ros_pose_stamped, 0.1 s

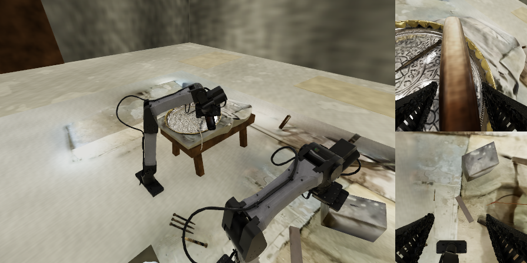R 272 -360 322, 49 -2 -87, -1 -100 2, 94. L 379 241 332, 60 44 -66, 69 -71 15, 81. Camera -287 -409 847, 55 62 -56, 74 -67 0
right_pose: {position: {x: 0.2719, y: -0.3603, z: 0.3219}, orientation: {x: 0.967, y: -0.002, z: 0.256, w: 0.012}}
right_gripper: {position: 0.0940}
left_pose: {position: {x: 0.3789, y: 0.2409, z: 0.3322}, orientation: {x: -0.833, y: -0.370, z: -0.401, w: 0.088}}
left_gripper: {position: 0.0811}

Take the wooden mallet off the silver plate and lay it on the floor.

left_pose: {position: {x: 0.3784, y: 0.2454, z: 0.3337}, orientation: {x: -0.831, y: -0.372, z: -0.408, w: 0.071}}
left_gripper: {position: 0.0758}
